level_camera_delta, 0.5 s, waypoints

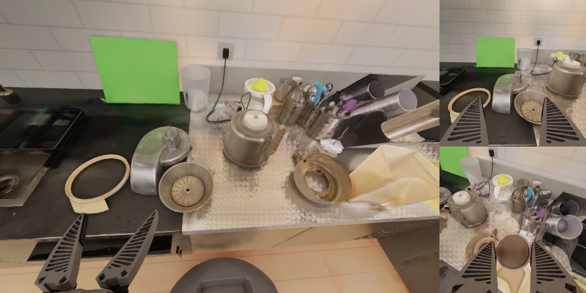R 570 197 323, -28 80 53, 87 -3 49, 73. L -165 334 92, -5 37 93, 100 -2 6, 119. Camera 563, 6 76 64, 100 -7 0

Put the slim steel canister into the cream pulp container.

R540523441496500501460
